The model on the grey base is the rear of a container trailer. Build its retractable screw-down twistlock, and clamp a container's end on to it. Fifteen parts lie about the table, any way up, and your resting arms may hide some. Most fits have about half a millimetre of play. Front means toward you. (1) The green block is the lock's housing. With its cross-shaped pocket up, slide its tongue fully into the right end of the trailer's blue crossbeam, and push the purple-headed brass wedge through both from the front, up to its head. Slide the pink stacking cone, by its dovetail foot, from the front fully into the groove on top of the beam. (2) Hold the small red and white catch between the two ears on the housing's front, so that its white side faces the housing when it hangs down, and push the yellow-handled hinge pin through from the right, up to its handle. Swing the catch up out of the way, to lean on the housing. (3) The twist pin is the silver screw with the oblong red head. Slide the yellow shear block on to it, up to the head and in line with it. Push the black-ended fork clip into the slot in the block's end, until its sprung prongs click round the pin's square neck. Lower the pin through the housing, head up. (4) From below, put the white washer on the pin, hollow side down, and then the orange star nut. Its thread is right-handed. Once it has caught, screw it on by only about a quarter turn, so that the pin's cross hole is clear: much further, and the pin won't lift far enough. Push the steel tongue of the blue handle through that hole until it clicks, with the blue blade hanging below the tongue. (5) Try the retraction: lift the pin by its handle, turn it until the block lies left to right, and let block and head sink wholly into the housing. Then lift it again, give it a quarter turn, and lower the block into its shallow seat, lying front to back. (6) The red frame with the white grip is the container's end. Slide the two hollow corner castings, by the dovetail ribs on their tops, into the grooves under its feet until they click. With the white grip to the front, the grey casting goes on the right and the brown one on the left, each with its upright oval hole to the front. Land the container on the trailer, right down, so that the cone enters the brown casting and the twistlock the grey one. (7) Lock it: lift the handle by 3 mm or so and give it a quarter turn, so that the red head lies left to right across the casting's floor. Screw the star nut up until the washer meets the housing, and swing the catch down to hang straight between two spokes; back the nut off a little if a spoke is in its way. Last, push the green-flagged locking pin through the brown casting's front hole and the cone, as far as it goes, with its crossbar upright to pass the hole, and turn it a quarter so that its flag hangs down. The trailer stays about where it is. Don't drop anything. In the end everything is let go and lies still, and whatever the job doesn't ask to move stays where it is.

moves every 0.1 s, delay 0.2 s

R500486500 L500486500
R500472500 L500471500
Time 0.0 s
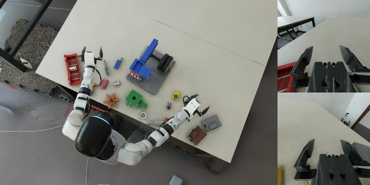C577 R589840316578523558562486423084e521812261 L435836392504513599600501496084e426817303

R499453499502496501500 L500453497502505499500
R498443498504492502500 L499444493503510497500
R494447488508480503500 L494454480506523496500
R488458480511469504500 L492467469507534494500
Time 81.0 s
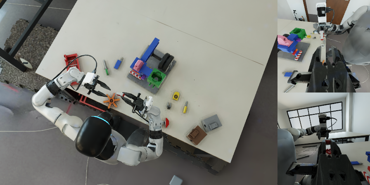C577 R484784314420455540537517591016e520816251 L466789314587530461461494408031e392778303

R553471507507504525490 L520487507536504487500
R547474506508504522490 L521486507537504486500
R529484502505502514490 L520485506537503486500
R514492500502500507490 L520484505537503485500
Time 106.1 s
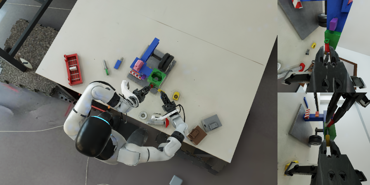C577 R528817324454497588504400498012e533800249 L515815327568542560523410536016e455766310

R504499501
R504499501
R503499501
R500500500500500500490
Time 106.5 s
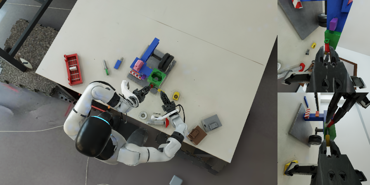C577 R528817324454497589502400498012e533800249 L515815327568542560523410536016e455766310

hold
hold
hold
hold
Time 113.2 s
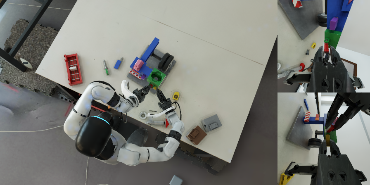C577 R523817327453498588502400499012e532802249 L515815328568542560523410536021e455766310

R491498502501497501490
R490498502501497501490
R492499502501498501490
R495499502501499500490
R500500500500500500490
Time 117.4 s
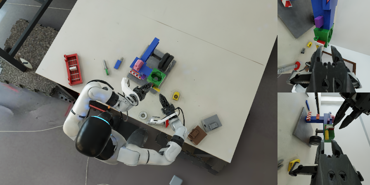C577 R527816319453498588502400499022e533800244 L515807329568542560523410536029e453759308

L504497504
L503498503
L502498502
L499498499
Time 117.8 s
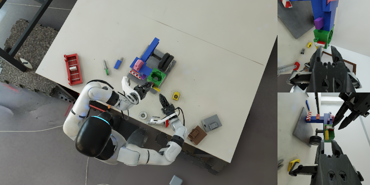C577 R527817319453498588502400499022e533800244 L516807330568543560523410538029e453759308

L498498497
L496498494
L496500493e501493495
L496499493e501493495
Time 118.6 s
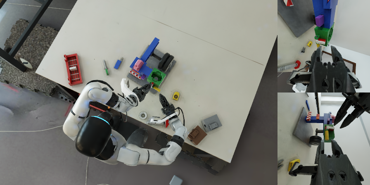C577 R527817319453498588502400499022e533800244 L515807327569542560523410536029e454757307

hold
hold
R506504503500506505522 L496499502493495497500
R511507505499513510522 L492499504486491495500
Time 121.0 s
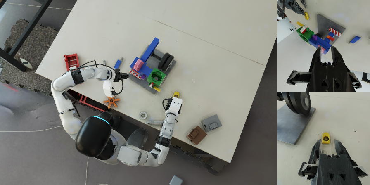C577 R552843320529550582594500467043e523814241 L484806341563575519423558526029e414768317

R498497503 L488489505468479479500
R498497503 L488488505469479479500
R498498502 L488487506469479478500
R499498502 L487487507469479478500
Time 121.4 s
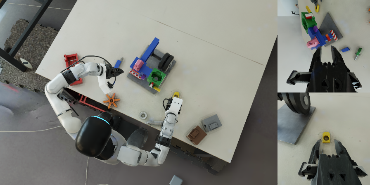C577 R552843320528551581594501467043e523814241 L478805344574566513437575480029e406771314

L486486508469479478500
L484486509469478478500
L483486510469478477500
L483486509469478477500
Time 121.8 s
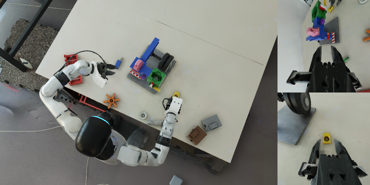C577 R551842320528550582594500467043e523814242 L470803348585551514469568434029e399773310

L482486509470479476500
L481486510470479476500
L480487511470479476500
L478488511470478476500
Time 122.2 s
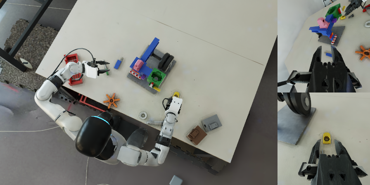C577 R551843320528550582594500467043e523814242 L462801351590538522502547412029e395773306

L479491510473480479500
L482492510476483481500
L490495506485490487500
L496497502493495493500
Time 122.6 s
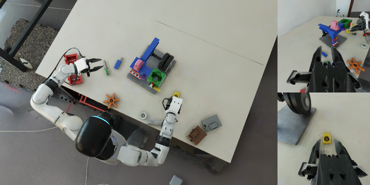C577 R551842320528550582594500467043e523814242 L454798355590525535533512406029e391772302

L500498500498498497500
hold
hold
hold
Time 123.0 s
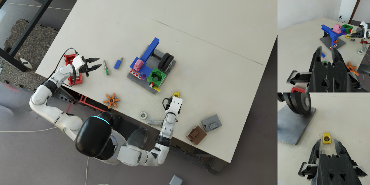C577 R551842320528550582594500467043e523814242 L453797356590522539539501408029e390772301

hold
L500498500
hold
hold
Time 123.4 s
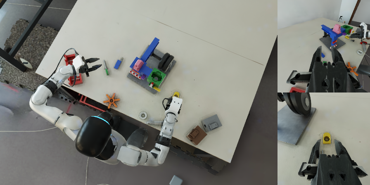C577 R551842320528550582594500467043e523814242 L453797356590521539540500408029e390772301

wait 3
R501503504
R502505508
R503508510
R504509509
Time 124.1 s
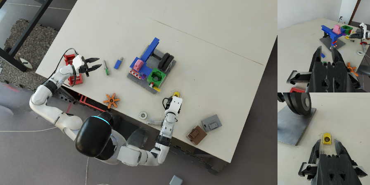C577 R551843322528550582594501467043e523814243 L453797356590521539540500408029e390772301

R505509509
R505509509
R505509509
R504509509
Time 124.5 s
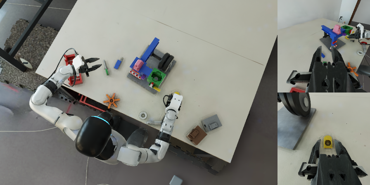C577 R552845325528550582594501467043e523814247 L453797356590521539540500408029e390772301

R504508508
R503506506
R502504503
R501502501
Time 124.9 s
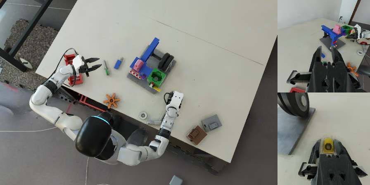C577 R554847329528550582594501467043e523814251 L453797356590521539540500408029e390772301

hold
hold
hold
R499500501500499499460
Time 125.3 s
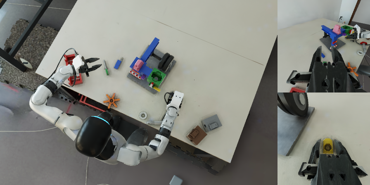C577 R554848329529551581594501466043e522814252 L453797356590521539540500408029e390772301

R500500501500500500460
R500499501500500500471
R500500500500500500472
R500500499500500500472
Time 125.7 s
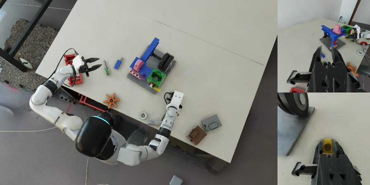C577 R554848329528550582594501467028e522814252 L453797356590521539540500408029e390772301

hold
hold
hold
hold
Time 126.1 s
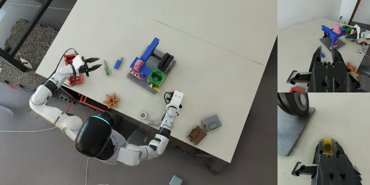C577 R554848329528550582594501467028e522814252 L453797356590521539540500408029e390772301

R500490500 L508495494502508500515
R499479501 L516491488504515500515
R491461503505493503490 L525484478508524501508
R483448505511487507490 L531481470510530502500
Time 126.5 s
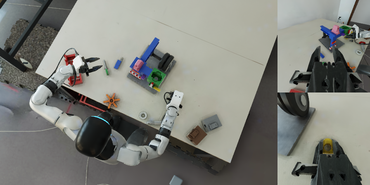C577 R554846329528550582594500467028e523813252 L454796354592520535536500407039e391772301

R474441505515480510490 L532479465511533501500
R469441505517477511490 L530479464512533501500
R466441502517476509490 L527478463512533500500
R465442501518476508490 L526477461513533499500
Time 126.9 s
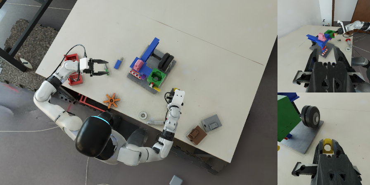C577 R547826331507539592599511488028e528809248 L466788342599517497495512401043e396773307

R462444498517475506490 L522479465511529499500
R461445497517475504490 L519481469510525498500
R456447496518473501490 L511488482506515499500
R451451495517473500490 L504495492504507500500
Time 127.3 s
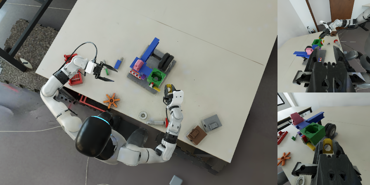C577 R536810331480523595597517516028e530806246 L474781330592517466463524410043e401773312

R448457493517472498490 L501498498
R445461492517471496490 L502498498
R445465490519472496490 L502497499
R444468488519472496490 L502498499
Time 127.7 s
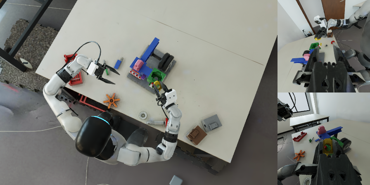C577 R518794329449505586586509550028e531804249 L476779327589518458455527415043e404773314

R445469486521473496490
R446469485522474496490
R452473484521477497490
R459477485518481497490
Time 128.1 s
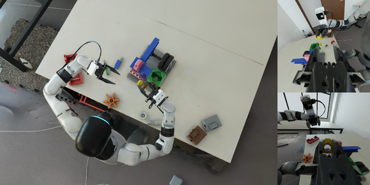C577 R495780324420487559560486579028e530804256 L476779327589518458454528416043e404773314

R476487491511489498490
R490494497505495499490
hold
hold
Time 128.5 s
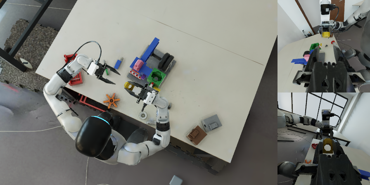C577 R485775320411482542546472584028e528804261 L476779327589518458454528416043e405773314

hold
hold
hold
hold
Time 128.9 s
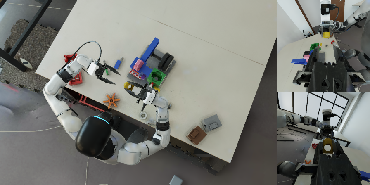C577 R485775320411482542545472585029e527804261 L476779327589518458454528416043e405773314

hold
hold
L505500497
L508501496499501500500
L510502495
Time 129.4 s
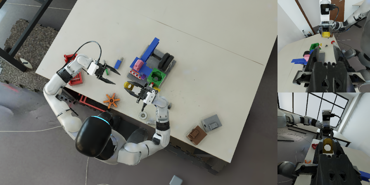C577 R485774321411482542545472585029e527804262 L476779327589518458454528416043e405773314

L509502495
L508501496
L507502495
L507502495
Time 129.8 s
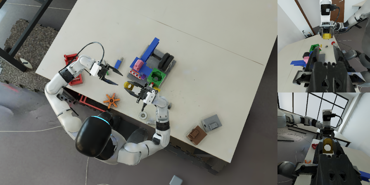C577 R485774321411482541545472585029e527804262 L479779326589518457454528416043e406773315

L507502496
L505502497
L502503499
L500503499
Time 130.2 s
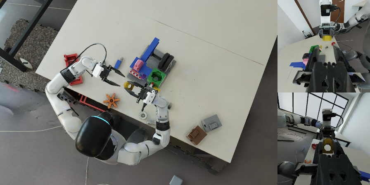C577 R485774321411482541545472585029e527804262 L482778325589517457454528416043e407773315

L500503500
L500503500
L500503500
L500502499
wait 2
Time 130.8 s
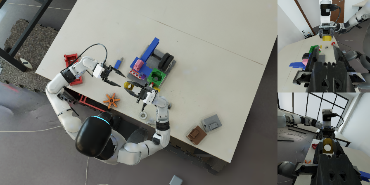C577 R485774321411482541545472585029e527804262 L482779324589518457454528416043e407773315

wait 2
L503501498
L507502495
L510502493500500499500
L512502491
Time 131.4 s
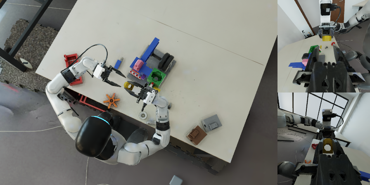C577 R485774321411482541545472585029e527804262 L483779324589518458454527415043e407773315

L512502492
L512503493
L512502493
L512502493
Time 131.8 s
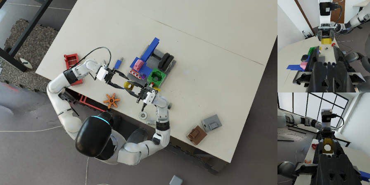C577 R485774321411482541545472585029e527804262 L487780321589517458454528415043e409774316

L510501494
L509500495
L505499497
L503499498
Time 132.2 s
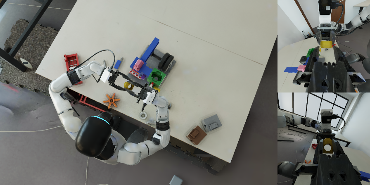C577 R485774321411482541545472585029e527804262 L491781320589517458454527415043e410774317

L501499499
hold
L501498499
L501498499
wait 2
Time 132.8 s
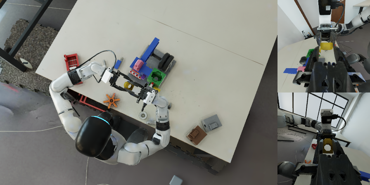C577 R485774321411482541545472585029e527804262 L491781319589517457454528416043e411774317

hold
L500500499500500500460
L500500500500500500460
L500500500500500500471
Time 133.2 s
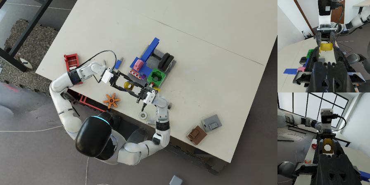C577 R485774321411482541545472585029e527804262 L492781319589517457454528416036e411774317

L499500500500500500472
L500500499500500500472
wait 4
R500500500500500500514
R500500500500500500511
R500500500500500500509
R499500499
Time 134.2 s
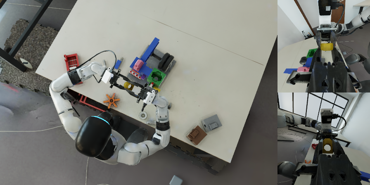C577 R485774321411482541545472585034e527804262 L492781319589517457454528416029e411774317

R507501495
R515503492
R521505490
R522504489
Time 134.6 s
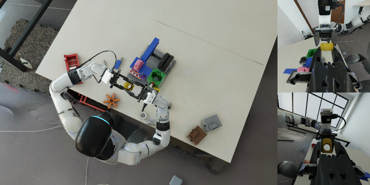C577 R487775320411483542545471584039e528804260 L492781319589517457454528416029e411774317

R515502492
R507500495
R502500498
hold
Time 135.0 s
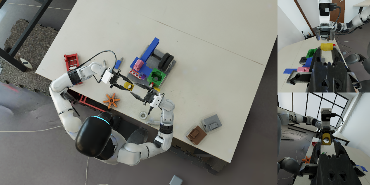C577 R492776317411482542546471584039e529804258 L492781319589517457454528416029e411774317

hold
hold
hold
hold
hold
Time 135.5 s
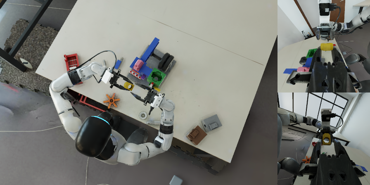C577 R493776317411482542545471584039e529804257 L492781319589517457454528416029e411774317

hold
R505511500498501491530 L499509507495496496490
R509521500497502482530 L499518513490491492490
R517539498494504470517 L497530520482483487490
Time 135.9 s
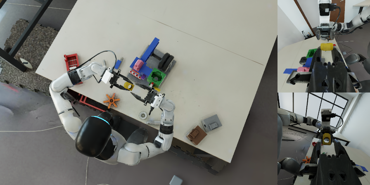C577 R493776317411483541545471585052e530803256 L492782319589516458455527415029e410776317

R522549496491503463500 L496535523478477484490
R529556492489502460500 L493536523475474484490
R532558490487501459500 L491532522476473484490
R536557485486500461500 L489526519478475486490
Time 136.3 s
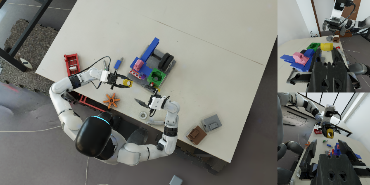C577 R501792315413524544534463587068e534797253 L490796328598494483484508402029e407787315

R538556482484500462500e508477488 L489522515481478488490
R540553477484499465500e507477488 L493512508489487493490
R541552474483498468500 L498505502495495497490
R540550472484497472500 L500502498
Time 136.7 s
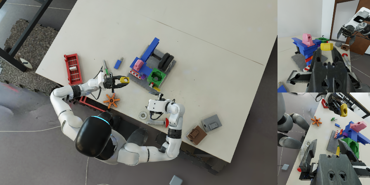C577 R512809309431563536519467593068e536792249 L486804334597480512509488401029e405796312

R542548469483497473500 L501503496
R544545466483497474500e502489492 L501503496
R545543464483497475500e501488493 L501503496
R540537465485497479500 L500502497
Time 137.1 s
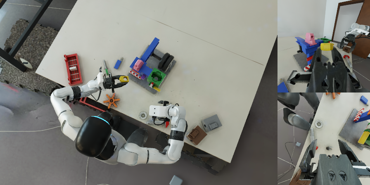C577 R528828297459590516504485599068e537787245 L486804335597479515512486402029e405797311

R534533468487497483500 L500502498
R523519481493498489500
R513508491497499494500
R506502498
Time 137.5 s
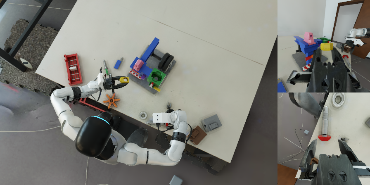C577 R539839286478598500499500600068e537785244 L486804334597479515512485402029e405797311

R505501499
R504501499
R504501499
R503500500
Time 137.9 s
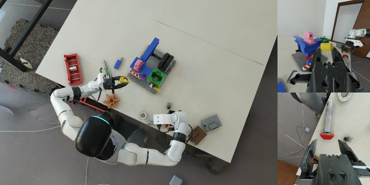C577 R539840286479598500498500600068e537785244 L486805334597479515512485402029e405798311

R502500500
hold
hold
hold
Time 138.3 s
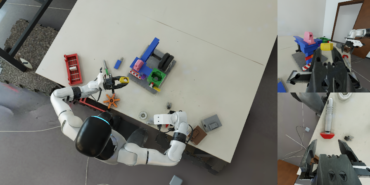C577 R540840286480598499498500600068e537785244 L486805334597479515512485402029e405798311

hold
R499508501501501500500
R498516501502502501500
R497523500
R496524500
R497518500
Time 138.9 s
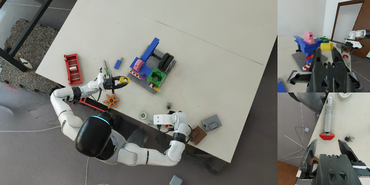C577 R540843286479598501500499600068e537787244 L486805334597479515512485402029e405798311

R498512500
R499506499
R498504499
R498502499
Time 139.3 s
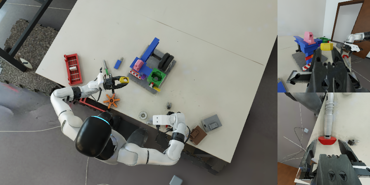C577 R539849286480598502501498600068e537790244 L486805334597479515512485402029e405798311

R498502499
R498502499
R498501499
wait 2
R500501499500500500460
R500501499500500500460
